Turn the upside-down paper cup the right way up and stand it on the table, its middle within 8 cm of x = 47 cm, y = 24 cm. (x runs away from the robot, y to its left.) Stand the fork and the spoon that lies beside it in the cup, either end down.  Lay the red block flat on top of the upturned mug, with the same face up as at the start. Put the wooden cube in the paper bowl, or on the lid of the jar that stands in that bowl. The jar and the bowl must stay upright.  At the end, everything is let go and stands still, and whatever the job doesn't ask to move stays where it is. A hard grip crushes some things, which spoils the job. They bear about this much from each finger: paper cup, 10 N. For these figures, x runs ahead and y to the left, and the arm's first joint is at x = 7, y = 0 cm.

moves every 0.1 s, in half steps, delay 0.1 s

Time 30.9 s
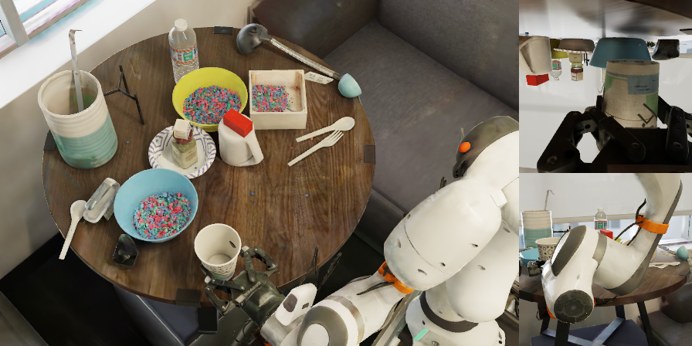C558 R483803396433502574426502433072e598709379

R489538481
R487532481
R485526480502496505500
R485524480502496505500
R485522480504496506500
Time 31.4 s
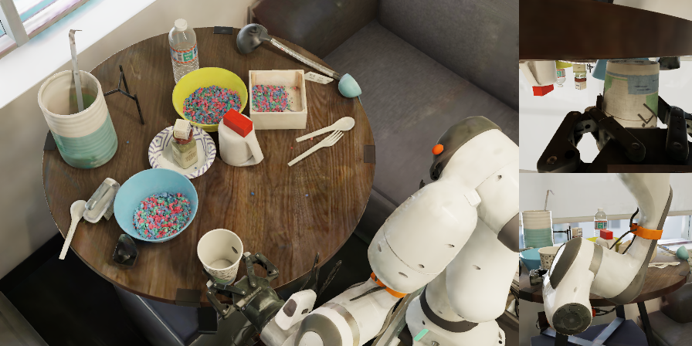C558 R484808396434503575425502434072e591710380

R485514480504496506500
R483508479504494506500
R484502477504494506516
R486500478504494506516
R487498481504494506514
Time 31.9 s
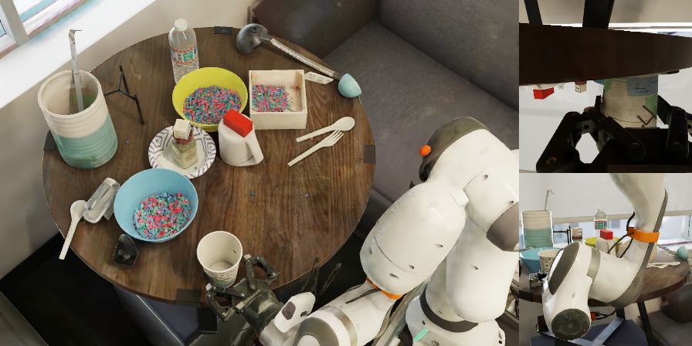C558 R484810396434503575425502434084e588711381

R487498481504494506500
R488500483502496505500
R493502488
R496502494
hold
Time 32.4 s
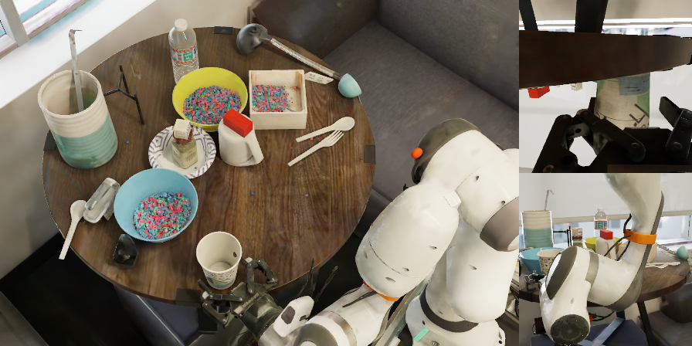C558 R482810394433500574426500433088e586712381

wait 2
R501496503
R501496503
R501496503
R501496503
R501496503
R501496503
R501496503
R525496481
R547498460
R583496435502502496500
